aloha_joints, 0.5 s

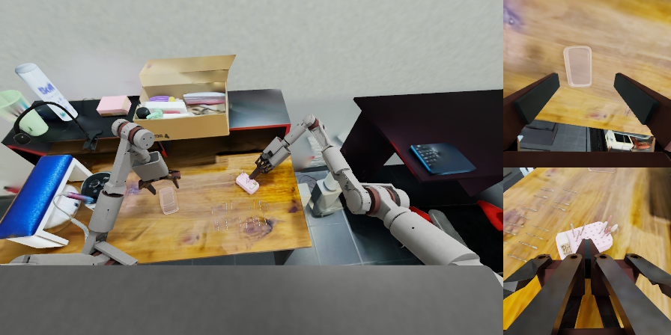R joints 148 -98 -84 -21 33 96 -113, 584 -13 43, -31 63 -71, 90 44 1, 0. L joints -103 -90 115 -115 -7 127 -47, 490 312 95, 1 -1 -100, 31 -95 1, 77. Torso joints 634. Base. Head 0 55. Camera 114 -3 774, 58 -1 -82, 0 -100 1
[-1.804, -1.579, 2.008, -2.014, -0.120, 2.212, -0.817, 0.98, 2.586, -1.706, -1.472, -0.367, 0.569, 1.684, -1.968, 0.00, 0.634, 0.000, 0.000, 0.000, 0.000, 0.958]

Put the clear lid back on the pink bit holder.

[-1.788, -1.581, 1.982, -2.009, -0.099, 2.197, -0.788, 1.00, 2.580, -1.708, -1.478, -0.377, 0.564, 1.686, -1.967, 0.00, 0.634, 0.000, 0.000, 0.000, 0.000, 0.956]
